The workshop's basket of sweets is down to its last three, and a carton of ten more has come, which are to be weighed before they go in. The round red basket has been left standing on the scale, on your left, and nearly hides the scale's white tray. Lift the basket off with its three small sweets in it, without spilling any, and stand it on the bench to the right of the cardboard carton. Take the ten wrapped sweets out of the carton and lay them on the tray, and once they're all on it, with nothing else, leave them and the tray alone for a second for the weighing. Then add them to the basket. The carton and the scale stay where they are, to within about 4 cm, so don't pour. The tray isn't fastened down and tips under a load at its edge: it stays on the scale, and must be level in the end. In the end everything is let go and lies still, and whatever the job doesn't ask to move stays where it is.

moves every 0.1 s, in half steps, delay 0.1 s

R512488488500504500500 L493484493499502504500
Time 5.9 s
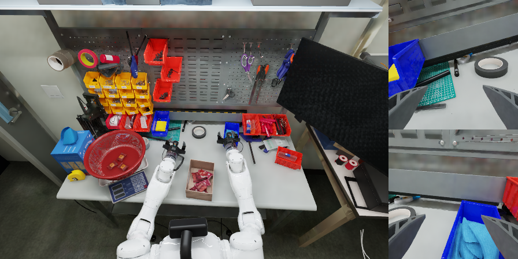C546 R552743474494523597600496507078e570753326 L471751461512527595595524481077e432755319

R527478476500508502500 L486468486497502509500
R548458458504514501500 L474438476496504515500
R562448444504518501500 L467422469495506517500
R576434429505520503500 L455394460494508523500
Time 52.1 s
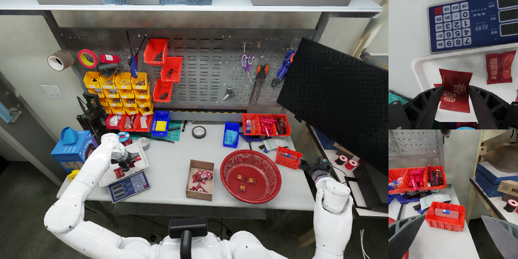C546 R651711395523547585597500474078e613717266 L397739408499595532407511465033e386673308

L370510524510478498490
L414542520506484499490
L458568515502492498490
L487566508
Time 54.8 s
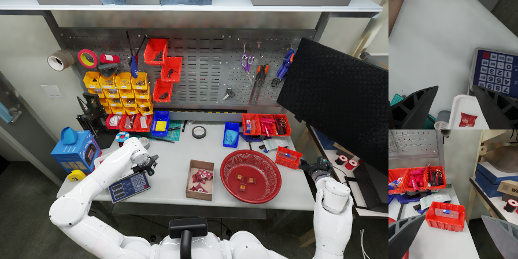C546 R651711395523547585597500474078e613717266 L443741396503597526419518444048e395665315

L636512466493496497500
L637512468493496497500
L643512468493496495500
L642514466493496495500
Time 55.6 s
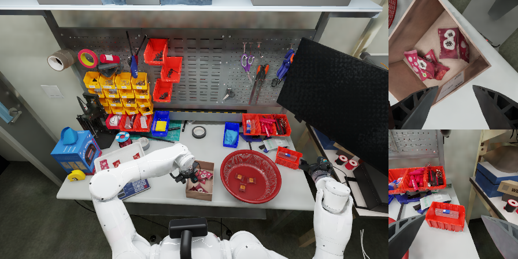C546 R651711395523547585597500474078e613717266 L497746384508598517425517436048e423657334

L571506485
L549506488
L525504494
L508502499
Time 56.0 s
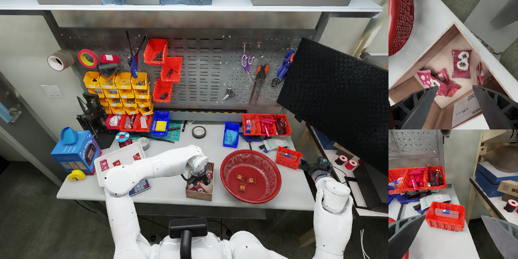C546 R651711395523547585597500474078e613717266 L508747381509598515426517435048e432657338

L500500500
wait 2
L500520498494498503505
L498542498489498506505
L495578497481500511500
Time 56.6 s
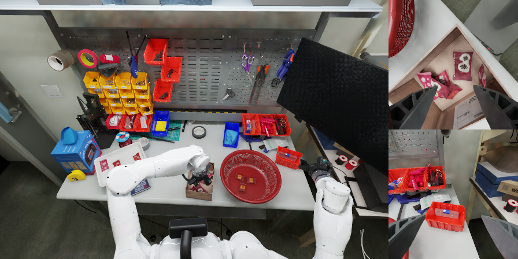C546 R651711395523547585597500474078e613717266 L508750381507599512426514434052e435660340

L495600495478500514500
L495604495483500511500
L495596497489500506500
L495570497494500503500
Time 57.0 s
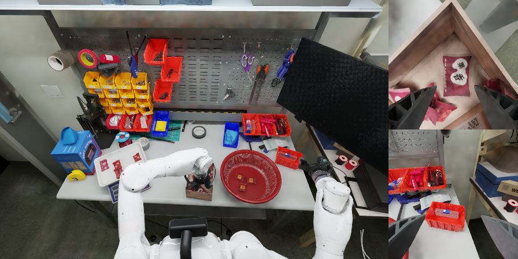C546 R651711395523547585597500474078e613717266 L508769381501600501426502433053e442668345

L497550496
L498524498
L498510498
hold
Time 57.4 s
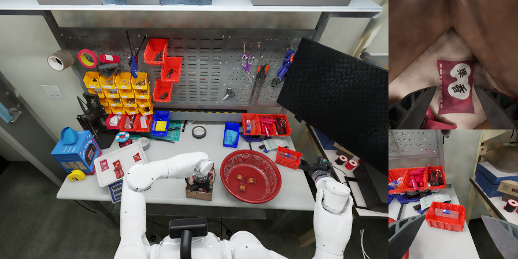C546 R651711395523547585597500474078e613717266 L508774381501600500426501433053e443672347

L496502501
L496502501
L498502500
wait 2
L498502500500500500460
L498502500500500500460
L498502500500500502460
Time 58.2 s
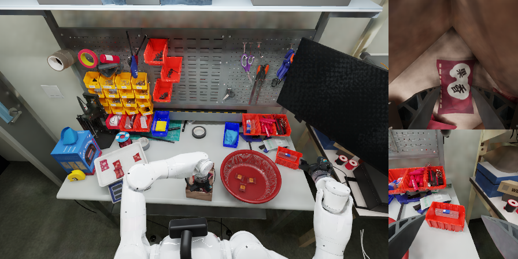C546 R651711395523547585597500474078e613717266 L508774381501600500426501433040e443672347

L498502500500500502461
L498502500500500500461
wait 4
L498480502
L499460504
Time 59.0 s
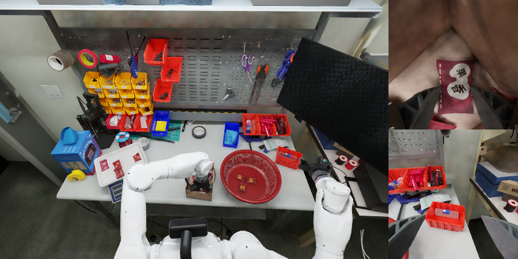C546 R651711395523547585597500474078e613717266 L507774381500600500426500433039e444671347

L502424514
L505400521
L498378537
L489366546504500499490
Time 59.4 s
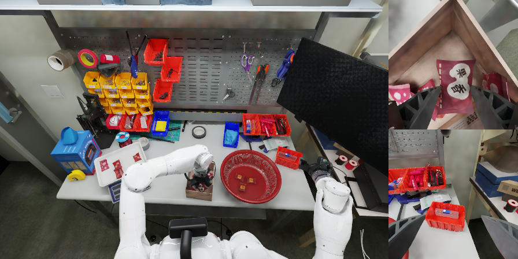C546 R651711395523547585597500474078e613717266 L506757384499600499425499434039e443665344

L445394561509502503490e489448471
L408430569513504504490e467454469
L372462573513502508490
L367476569513504506490
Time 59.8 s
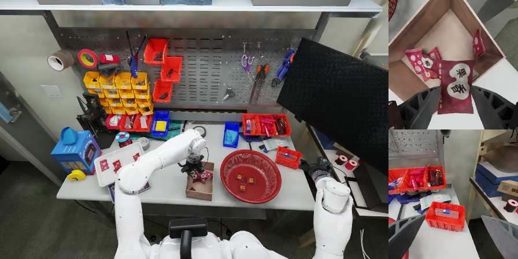C546 R651711395523547585597500474078e613717266 L490742397496600506423501436039e438658339

L368488561511506506490
L368490559511504508490e450486476
L370488561513504508490e458486474
L364486562513504508490
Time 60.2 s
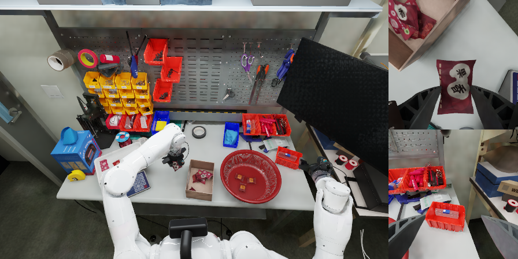C546 R651711395523547585597500474078e613717266 L463740410490598516420502440039e427657336

L366486562511504508490
L368488561511504508490
L370490561511504506490
L368490561511504506490
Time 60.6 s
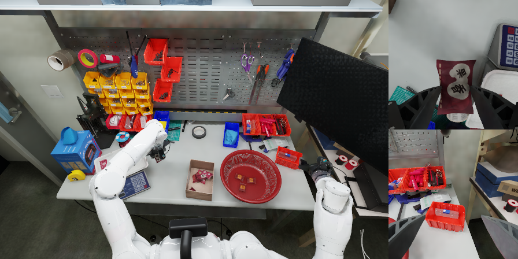C546 R651711395523547585597500474078e613717266 L436737423485596524417501444039e420658333

L366490562511504508490
L368492561511504508490
L372500561511504506490
L375510558509502507490
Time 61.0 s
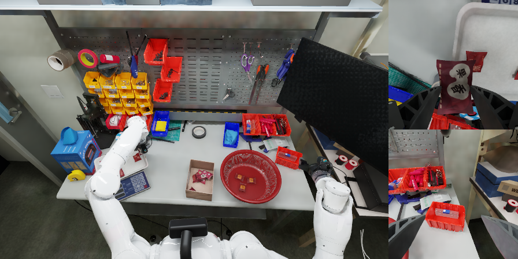C546 R651711395523547585597500474078e613717266 L410736436480592534415501448039e415663334

L415542540505500505490
L453572526
L486570512
L492552503
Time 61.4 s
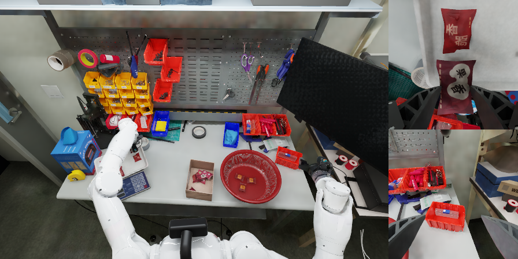C546 R651711395523547585597500474078e613717266 L397746442478591535415499448039e414670337

L502524502
L502508500
L502500500
hold
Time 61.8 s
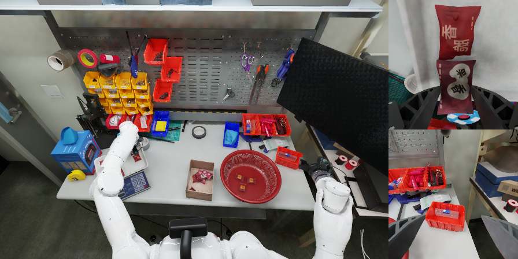C546 R651711395523547585597500474078e613717266 L397750443478591535415499448039e414672338

L502498500502500500516
L500498500502500500516
L501478496500500498514
L505460493
L519432491
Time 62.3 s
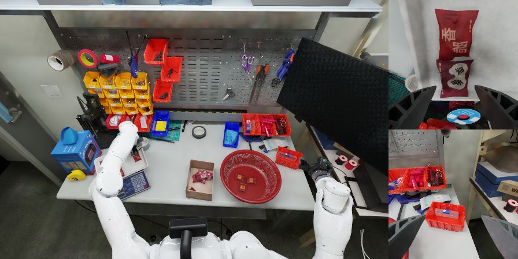C546 R651711395523547585597500474078e613717266 L397746441478591535415499448054e414670337

L534418485502502500500
L579438473497506496500
L613464462493508495500
L637492458491510493500
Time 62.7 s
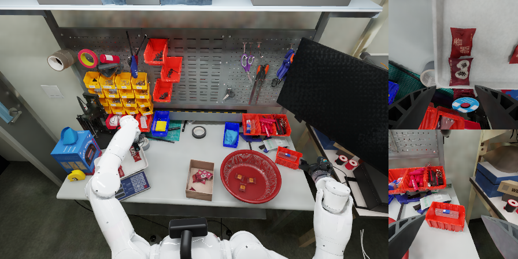C546 R651711395523547585597500474078e613717266 L410736436481593533414500449054e415664334

L639506460491510493500
L637514458489510496500
L639516458489510496500
L639514458491510495500e537494514
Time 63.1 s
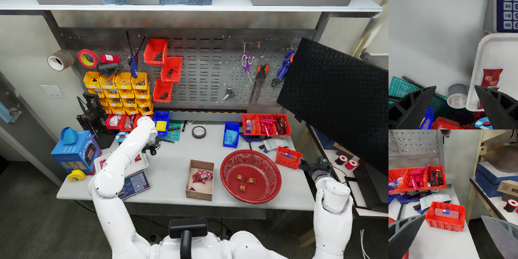C546 R651711395523547585597500474078e613717266 L438738427487595527411500454054e421660335

L639516456491510495500e543496516
L641518456489510494500
L639518456487510496500
L637516456489510496500
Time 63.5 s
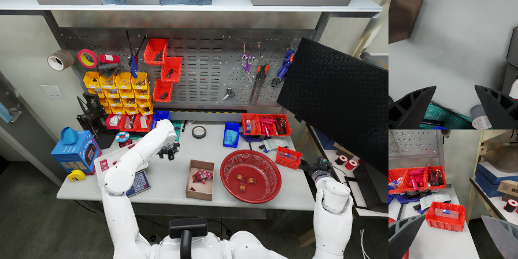C546 R651711395523547585597500474078e613717266 L465741419492598520409500459054e431659338

L637516456489510496500
L633518457489508496500
L631518459491508495500
L612514464491506497500e580506506
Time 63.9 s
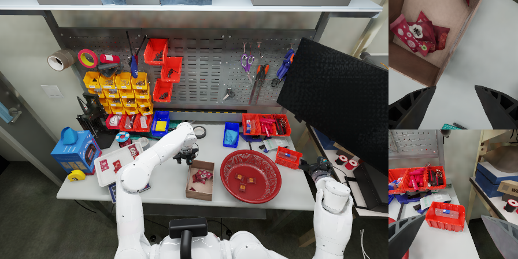C546 R651711395523547585597500474078e613717266 L491744410496599513406501465054e445661342

L594512469491506497500e575506500
L558508485
L541506490498502500500
L521504493
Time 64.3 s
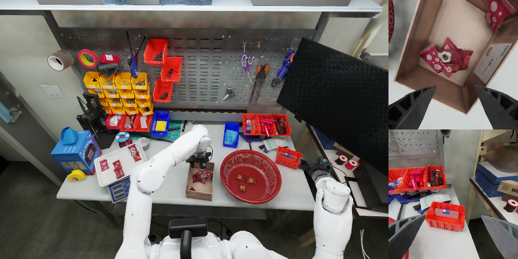C546 R651711395523547585597500474078e613717266 L506746406498600509405500467054e456662342

L509500494
hold
hold
L510516500
L519534503500502500500
